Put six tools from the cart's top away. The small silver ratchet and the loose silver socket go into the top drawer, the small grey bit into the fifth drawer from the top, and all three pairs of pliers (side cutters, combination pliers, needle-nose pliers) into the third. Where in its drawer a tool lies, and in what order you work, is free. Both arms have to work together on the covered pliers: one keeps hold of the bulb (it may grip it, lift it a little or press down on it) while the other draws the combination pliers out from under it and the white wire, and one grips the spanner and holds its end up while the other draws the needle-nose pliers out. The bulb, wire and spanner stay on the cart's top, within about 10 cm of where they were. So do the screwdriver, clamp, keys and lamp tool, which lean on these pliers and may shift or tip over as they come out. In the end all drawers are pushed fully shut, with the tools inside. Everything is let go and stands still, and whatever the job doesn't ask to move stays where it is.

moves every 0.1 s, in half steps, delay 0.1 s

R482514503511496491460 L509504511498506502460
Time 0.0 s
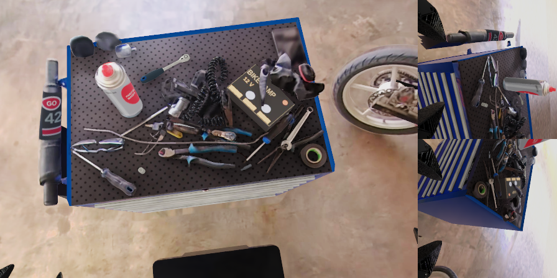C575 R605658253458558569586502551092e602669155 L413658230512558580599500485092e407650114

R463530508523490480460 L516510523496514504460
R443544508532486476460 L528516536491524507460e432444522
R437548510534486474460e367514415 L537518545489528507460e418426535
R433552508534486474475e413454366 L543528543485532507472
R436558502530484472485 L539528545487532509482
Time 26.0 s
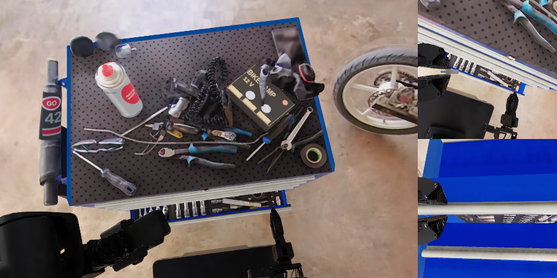C575 R552780255488527595498404527015e574683162 L466692245533592519546502411006e381604199

R515502393 L490634475494500498495
R511502425 L487634479494500498495
R508502442 L483636481494498500495
R506502468e514494495 L485636481494498502495
R503502484e516498503 L489636483494500500495
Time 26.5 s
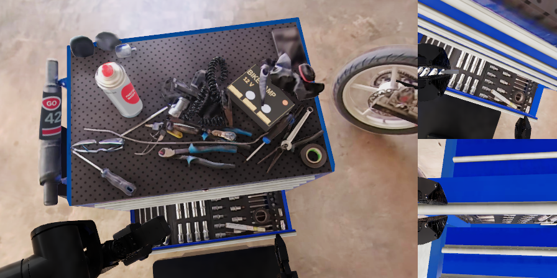C575 R555780235488527595497404527015e576680152 L462724243533592519546502411006e381619199

R500502494 L493634487
L493636491
L496636494
L498636496
L498612496
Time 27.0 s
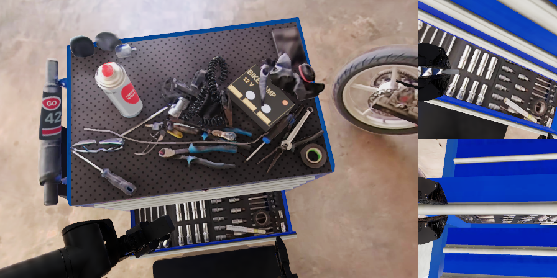C575 R555780234487527595497404527015e578680152 L461757244534592518546501411006e388633205

L500588494
Re512500507 L500548496
Re512500507 L502518494
L504502496
L504500498
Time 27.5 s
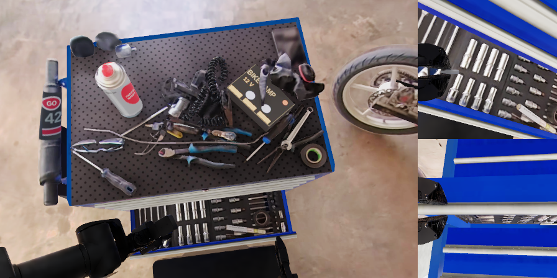C575 R555780234487527595497404527015e579680153 L460771243533593517546500411006e394642207

hold
hold
hold
L502522502
L502544504
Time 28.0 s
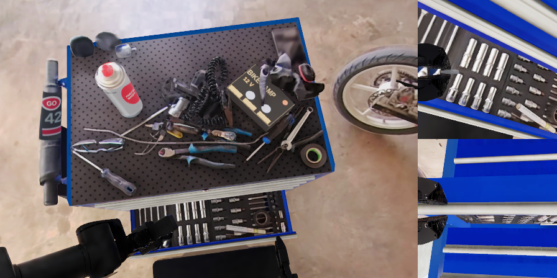C575 R555780234487527595497404527015e579680153 L461772244534593517546500411006e395643208

L498570504
L498584504
L496568500
L496546496
L498520500
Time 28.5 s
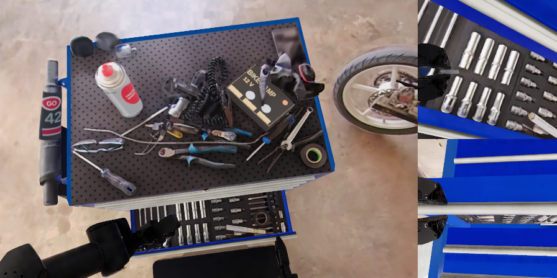C575 R555780234487527595497404527015e579680153 L461787245534592517546500411006e402652209

L500506500
hold
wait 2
L500500500500500500515
L500500500500500500515
L500500500500500500512
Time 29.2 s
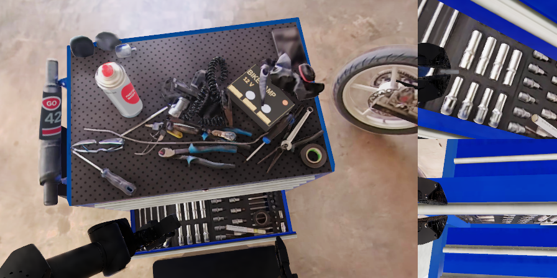C575 R555780234487527595497404527015e579680153 L461789245534593517546500411011e403653208

L500500500500500500505
hold
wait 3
L500470498
L500440494
L500400496
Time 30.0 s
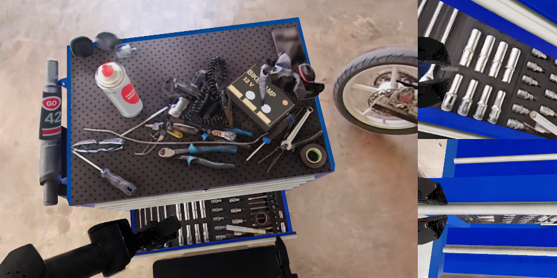C575 R555780234487527595497404527015e579680153 L461785244534593517546499411019e401651208

L501376492500502500500
R499500516 L506364498502506500500
R496500532 L510362505504510500500
R492500562 L513362509504512500500
R489500581 L515362511504514500500
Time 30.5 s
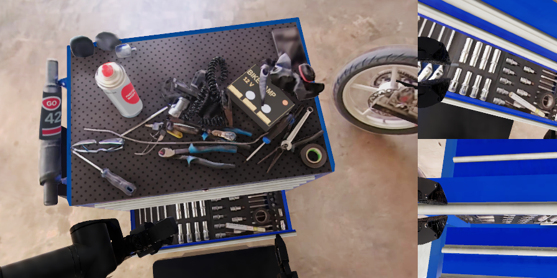C575 R554780237487527595497404527015e579680155 L462755242534593515541500409019e390633207

R485500607e500516562 L517362515506514498500
R484500625e495518576 L517362515506514498500
R482498619 L515362515506514500500
R485498605 L517362517506516500500
R489498575 L517362517506516500500
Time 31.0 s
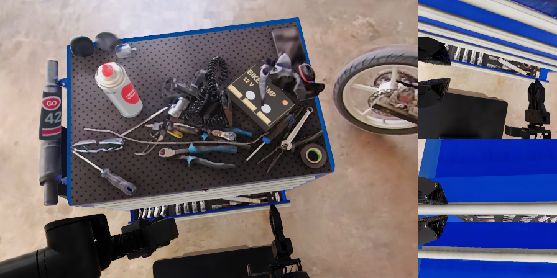C575 R551780264488528595497404528015e578684169 L466722243535593512529502404019e384616204

R492500562 L515362517506514500500
R493498544 L516362523508516501500e499446492
R494498530 L516364531508516501500e504446496
R497498514 L518382561508516501500
R498500504 L518398591508518501500
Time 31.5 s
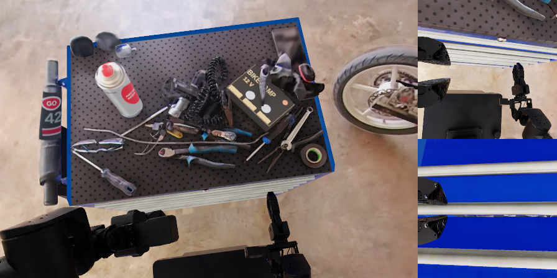C575 R550780275488528595497404527015e575685178 L470690248536593510515504401019e384602204

L516432617506516500500
L515456629506514500500
Re509498509 L511482631504512502500
Re509498511 L511494631502512502500
R496500502 L509518603500506502500
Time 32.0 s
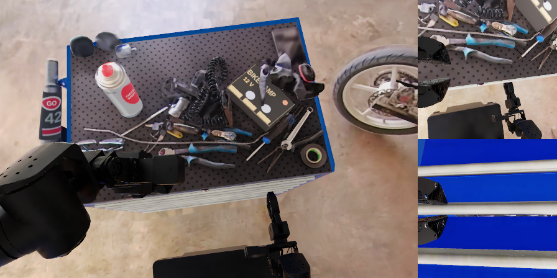C575 R550780275488527595498404527015e575685179 L475676277537592509500509400019e394594214

L507538575
L504530532
L499514510
hold
hold
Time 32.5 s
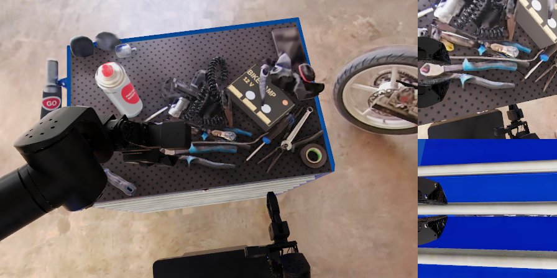C575 R550780275488527595497404527015e575685179 L476680290537593508498509400019e402596222

hold
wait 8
R498500502500500498518 L508524501500502500517
R498498502500500498518 L516548503500502500517
R498498502500498500516 L512552499500500500514
R494494504502498502507 L504542498500500500506
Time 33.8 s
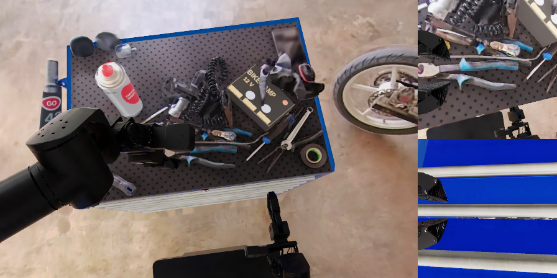C575 R550781275488528595496404528028e575685179 L478686290537593508498510400033e403599224

R496494504 L500520500
R496496504 L500508500
R496496504
R496496502
R498498502
R498498502
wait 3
L500500500500500500463
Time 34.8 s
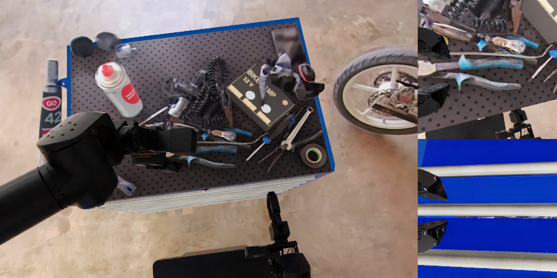C575 R550781275488528595497404528032e576685179 L478690290537593508497510400037e403601224

L500500500500500500463
L500500498500500500472
L500500498498500500474
L500500498498500500474
L500500498500500500474
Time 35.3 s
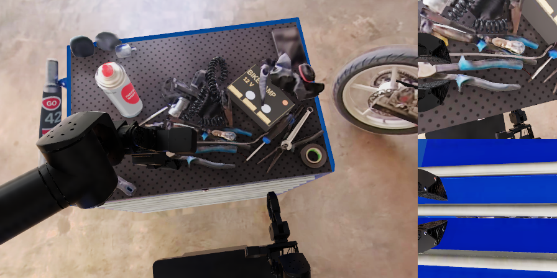C575 R550781275488528595497404528032e576685179 L478690290537593508497510401027e403601224

R502498476 L500488498
R505498452 L500474496
R510468439502496500500 L498452494
R516436439504492500500 L498436498
R511402461508488503500 L481438487502494498490
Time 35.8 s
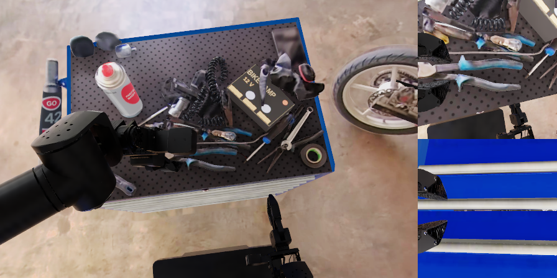C575 R550774269485524596497403524032e582682172 L478685288536593507497508400027e402598223

R506388476508484505500 L466448474502490498490
R505380488510484505500 L444468464502488500490
R509380489510486505500 L437480458504486500490
R501420516506490502500 L433490453502484500490
R499458544502494500500 L437492454500484498490
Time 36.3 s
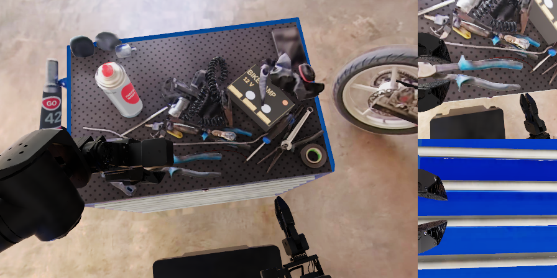C575 R550745267472515595498401515032e604671162 L466677279535593511507509401027e393595213

R499484550 L452490469502488498490
R503498542 L465492480502492500490
R503508518 L485492491
R506510502 L494494500
R506508496 L498494504
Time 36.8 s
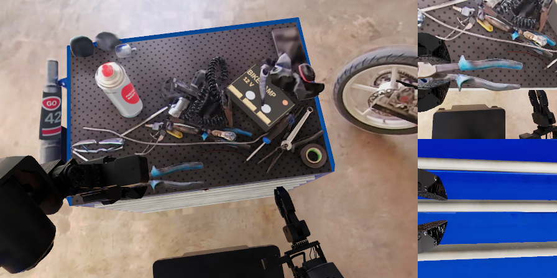C575 R549741276469513594498401513032e606671166 L458677272535593513514509401027e385596203

R506508496 L498496504
R506508496 L500496504
R504508496 L500494504
R504508496 L500496504
R502506498 L500496502
R502504498
hold
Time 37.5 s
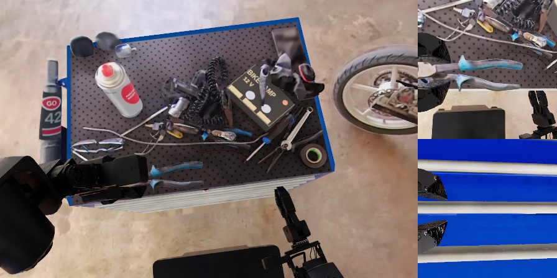C575 R549742275470514594498401514032e606671166 L457676273535593514514509401027e385595203

hold
hold
R500500498500500500468
R500500498500500500468
R500500500500500500476
R500500500500500500488
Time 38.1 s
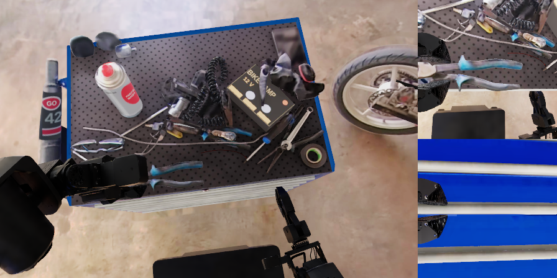C575 R549742275470514594498401514014e606671166 L457676273535593514514509401027e385596202

R500500500500500500488
R500500500500500500488
R500500496 L498504470
R501500490 L498506440
R504500474 L499508398
R505500460 L496508377
R508500436 L497518367
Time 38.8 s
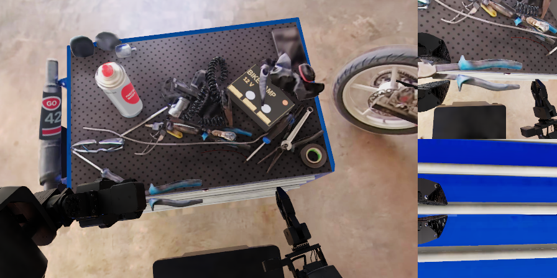C575 R550742272470514594498401514014e606670164 L457677259534593514515509402027e380598194

R509500422 L495528369
R513502401 L492552377
R513502389 L492574387
R516502379 L491598401
R516502379 L492612407
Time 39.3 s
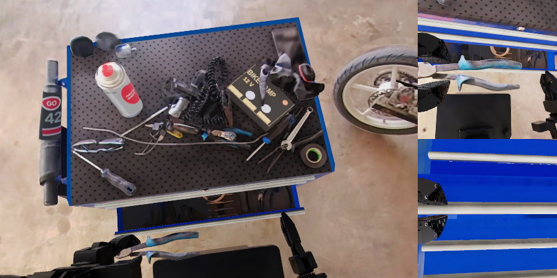C575 R552742251470514594498401514014e609664154 L454689231534593516514512402027e373608173

R516502379 L492620409494500498490
R516502381e496470446 L496624406490500497490
R516502381e492470445 L500630410488498497490
R518502381 L499632426492498497490
R515502395 L496614444492500499490
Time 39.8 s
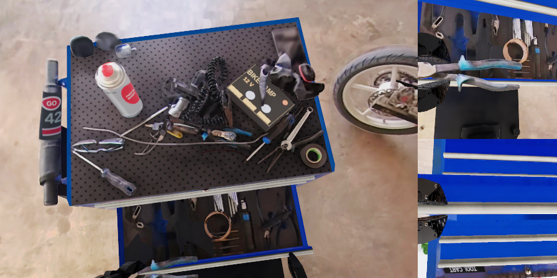C575 R556742222470514594498401514014e609657142 L452717215535592517515513402027e373619159

R514502409 L499594456492502501490
R511502433 L501552478
R507502448 L501520484
R506502474 L505504492
R503502490 L502502494
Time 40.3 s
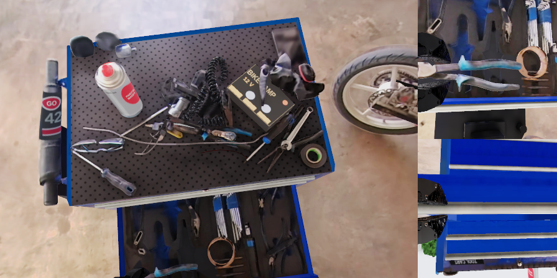C575 R558741204470514594498401514014e608653136 L452732209534593514515510402027e373620167

L502502494
L502502494
L502502496
hold
hold
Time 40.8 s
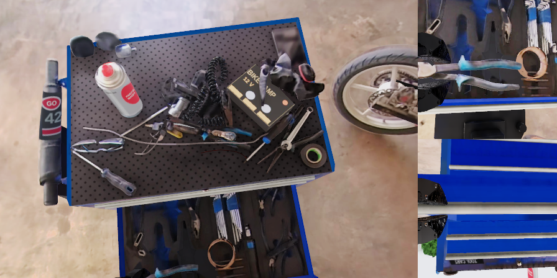C575 R558741204470514594498401514014e608653136 L452732209534593514514509401027e373620168

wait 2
R502502500500500500520 L500522500
R502502500500500500520 L500544500
R502500500500500500517 L496570496
R498498502502500502507 L496584496
L496568494
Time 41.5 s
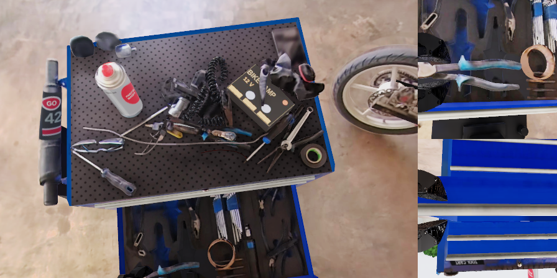C575 R559742203470514594498401514031e608653136 L453742209535592515515510402027e374622176

L496544496
L502518500
L500506500
hold
hold
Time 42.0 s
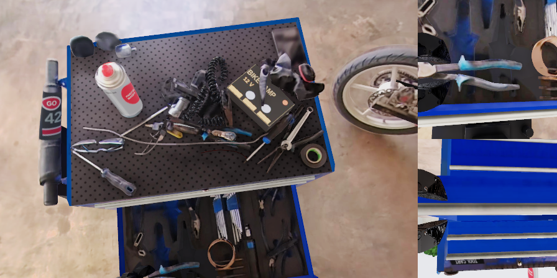C575 R559742203470514594499401514031e609652136 L452750208535593514514509401027e376625183

hold
R510494475498500500500 L500500502500500500514
R517488449494498502500 L500500502500500500510
R518472465477490512500 L500472504500500500508
R516456499466484522500 L498444504
R516442523464480524500 L509406519502496498500
R511442523462480526500 L518386529502494496500
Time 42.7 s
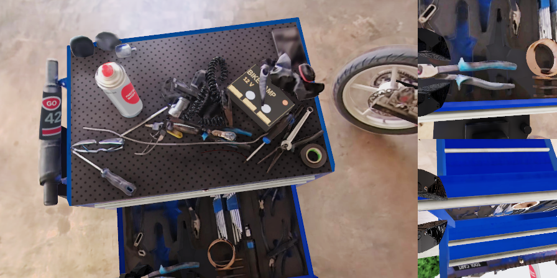C575 R563736199461526589507405531031e620640144 L452742208534593513514508401035e375623179

R508440527462480524500 L543384551505490492500
R506440530462478522500 L556394566507486490500
R501440538467480516500 L565400577507488490500
R492456528478484507500 L539440553506496496500
R486450529472478506500 L540440555506496496500
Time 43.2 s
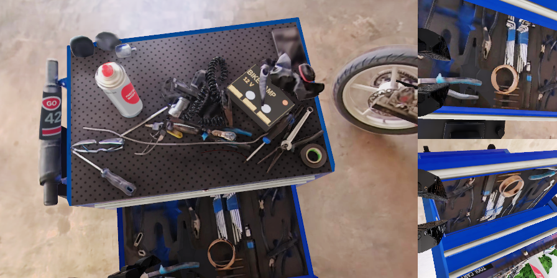C575 R566722208444542571516421559031e634617189 L464718219539590517525508403035e375616181

R492432558464478496500 L553428554500488494500
R492416596467472484500e356328699 L567406581509488493500
R491406604473472478500e344300620 L565406583509486493500
R495408608478474476500 L567406579507486490500
R495408610478474476500 L569410581507486490500
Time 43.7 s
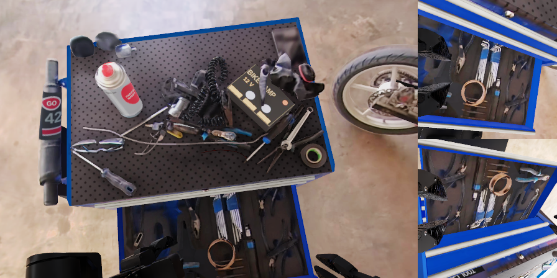C575 R563704226437564543497442582031e606587233 L478699232542588522536506407035e381609198

R495410610478474476500 L571414581505486490500
R498414614480472477500e384392460 L577426583505486490500
R496418616480472477500e417424458 L582434588505486492500
R493424630486470475500 L588452586503486492500
R491438630488464471500 L592462590505484490500
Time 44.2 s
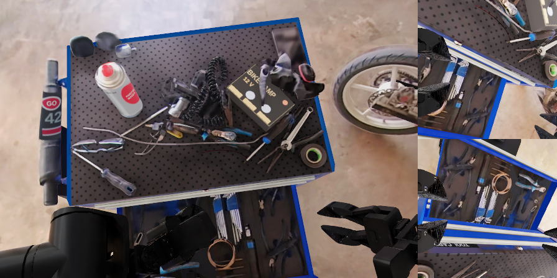C575 R561683252445583512469466589031e573559232 L497681252546583530549504413035e393600215

R493462628492460469500e451514517 L592478588503484490500
R493476628496460470500e487520519 L592490586501486490500
R487486627502460472500 L594496587501486492500
R484496623504460472500 L594496587501484492500
R488510621502460470500e521560544 L597504585503488492500
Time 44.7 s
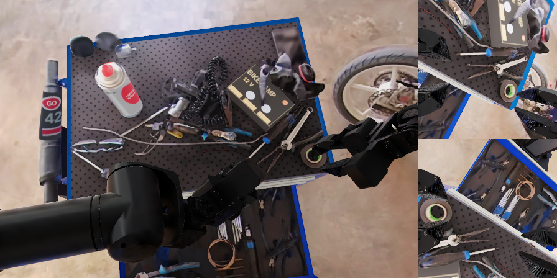C575 R559675284469595493435484574031e562564238 L521676274548579539561501421035e413599230

R486516623502462472500e545580549 L592512586502490494500
R477530603505476488500 L576522567500494496500
R477548577502488498500 L557526552
R496538534 L526520528
R497518510e516520507 L507508509
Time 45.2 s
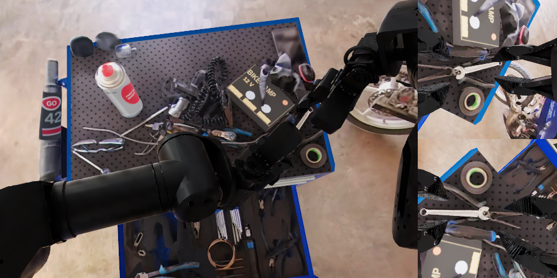C575 R557680308486598489419495558031e568582248 L539679291549576542565500424035e432603238

Re510496497
R496500500
hold
hold
hold
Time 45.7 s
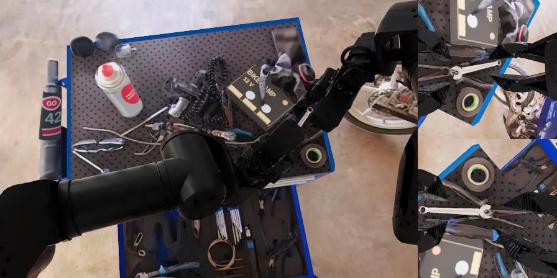C575 R556681309486598489418495557031e569585249 L540680292549576542566500425035e434604238

hold
R500522498500502500488 L509526509500500502494
R498542498500504500488 L519552517500500502493
R500546494498502498490 L515556511498500500495
R502538496e516516503 L506546502
R502520500e520508499 L502524502
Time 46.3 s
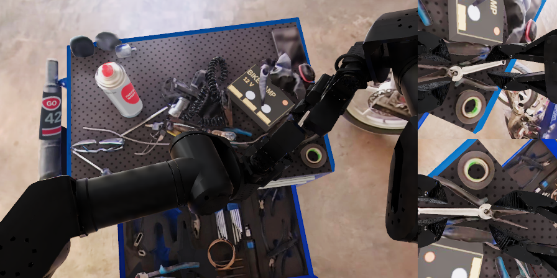C575 R557688309487599489419495559021e569587250 L542688294549577542566500425030e438607239

R490504499 L502510498e500516500
R492500499 L502500502e500510500
hold
hold
hold
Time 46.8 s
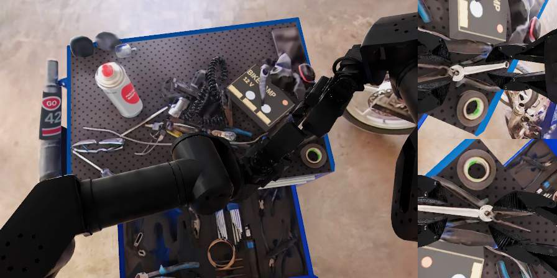C575 R557690309486598489419495559020e571588250 L542690294549577542566500424030e438610239

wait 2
R498500500500500500481 L500500500500500500470
R498500500500500500481 L500500500500500500470
R500500500500500500487 L500500498500500500479
R500500500500500500489 L500500498500500500480
R500500500500500500489 L500500498500500500480
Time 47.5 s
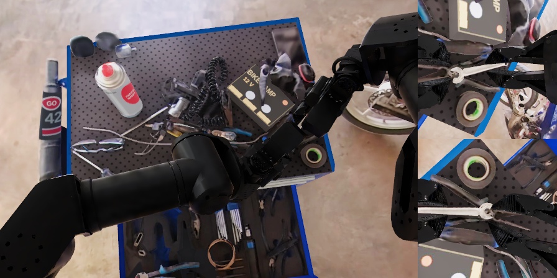C575 R556690309486598489419495559012e571588250 L542690294549576542566500425021e438610239

R500500500500500500489
R500488500496500504490
R500476500489500509490
R502468504487502513490
R502468506485502513490
R498470506487500513490
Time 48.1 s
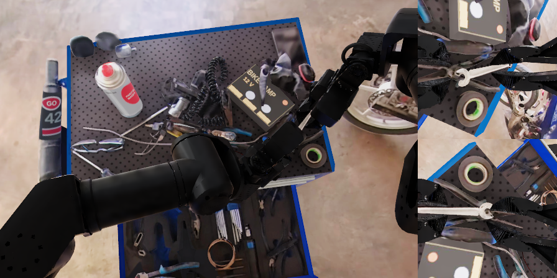C575 R557684308481596481420496559012e576595251 L542690294549576542566500425021e438610239

R496474506489500513490
R496486504493500508490 Le498514500
R496500504 Le498514500
hold
hold
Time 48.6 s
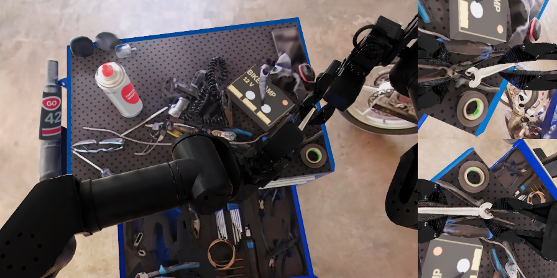C575 R557680308475593474420495560012e580606252 L542690294549576542566500425021e437611239

hold
L500492498486500493490
L502482494475500486490
L502472494471498480490
L502466498473496478490
L493470489487496487490
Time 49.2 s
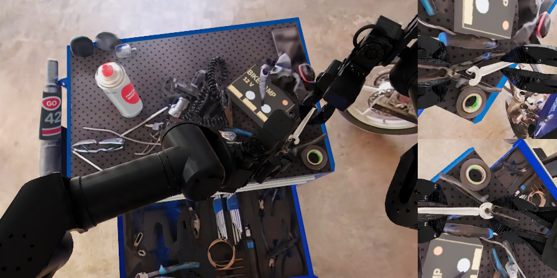C575 R557680309475593474420495560012e580606252 L543687291557578528564480426021e435611239

L484476473500496498490
L484478441510500505490
L483476425514502507490
L474474412514504507490
L464470409514504507490e443504480
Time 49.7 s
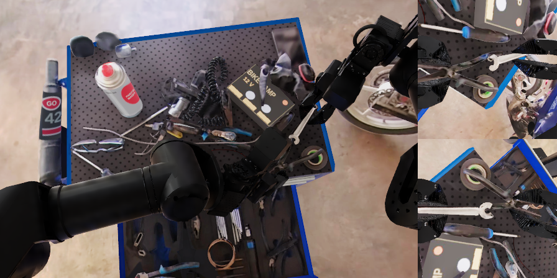C575 R557680309475593474420495560012e579606252 L538684278555578530566482427021e426611237

L453474417514502505490e437508476
L451478423514502503490
L469486456508500501490
L491492487
L500494506
